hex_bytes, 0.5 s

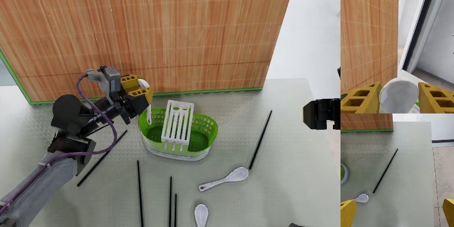R 365 534 263, -1 87 49, 100 -1 4, 93. L -66 538 339, 83 -9 55, 51 -26 -82, 37. Camera 849, -1 90 44, 100 1 0

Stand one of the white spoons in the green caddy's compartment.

8008008008008008000006397887CC7CC87485FFFF
